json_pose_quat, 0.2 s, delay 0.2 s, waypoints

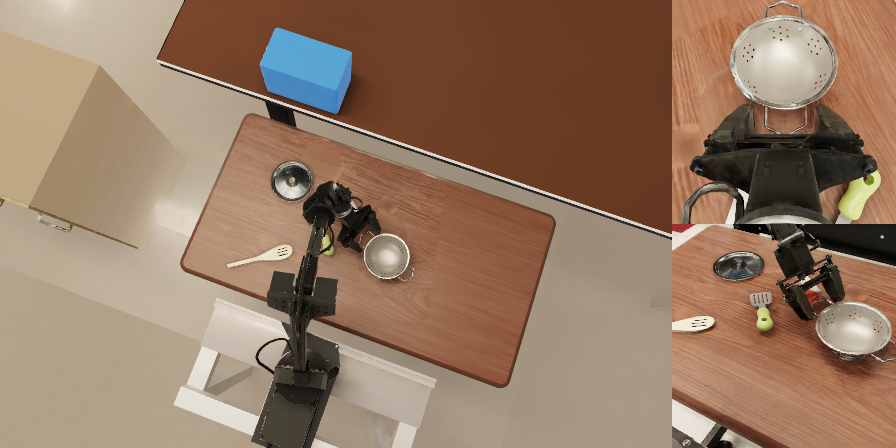R 307 -32 39, -26 -61 -75, -92 39 0, 50. Camera 115 -35 1076, 19 7 -98, 32 -95 0
{"arm": {"position": [0.307, -0.032, 0.039], "rotation": [0.298, 0.516, -0.779, 0.195], "gripper": 0.050}}

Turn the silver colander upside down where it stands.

{"arm": {"position": [0.306, -0.032, 0.035], "rotation": [0.302, 0.511, -0.781, 0.194], "gripper": 0.034}}
